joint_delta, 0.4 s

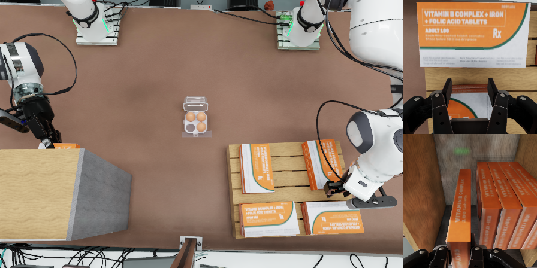R joints 9 10 -8 -129 142 123 -65, 708 -398 352, 85 52 1, 1 1 -100, 25. L joints -17 44 21 -77 -18 132 3, 799 504 185, 25 1 -97, 6 -100 0, 57. Camera 876 35 1040, -32 0 -95, -2 100 0

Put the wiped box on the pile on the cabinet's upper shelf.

R498504499500492496505476 L500501498494499508502501
